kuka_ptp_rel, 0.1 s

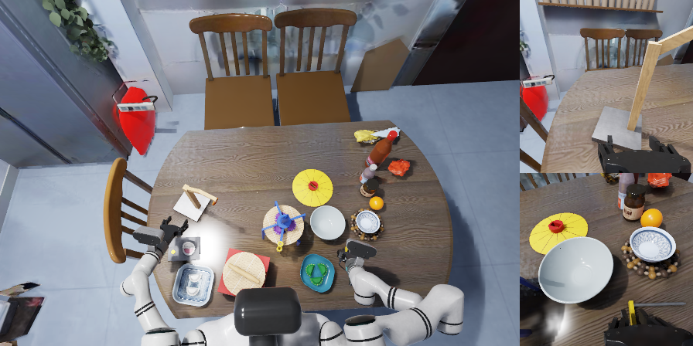R joints 11 64 -155 -120 2 58 106, 271 -347 55, 49 -13 -86, -35 -94 -5, 24. L joints 3 -121 60 95 126 63 -130, 417 320 122, 78 -22 -59, -26 -97 3, 64. Camera 71 -10 1302, 42 -1 -91, -5 -100 -2

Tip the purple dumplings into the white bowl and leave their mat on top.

R: PTP_REL {A1 -3.30, A2 0.32, A3 0.95, A4 -0.46, A5 -4.18, A6 -2.44, A7 2.32}
R: GRIP(23.6)
